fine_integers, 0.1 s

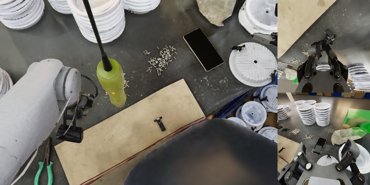R 354 -454 239, 90 36 -23, 37 -93 1, 121. L 429 117 67, 0 0 -100, 61 80 0, 13. Camera 193 31 791, 25 -14 -96, -48 -88 0
35407,-45430,23900,-22551,-4397,-17859,12060,42897,11660,6684,-10046,-29754,-41,1270

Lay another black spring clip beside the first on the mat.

35407,-45430,23900,-22551,-4397,-17859,12060,39350,12001,6589,-9130,-30045,-38,0
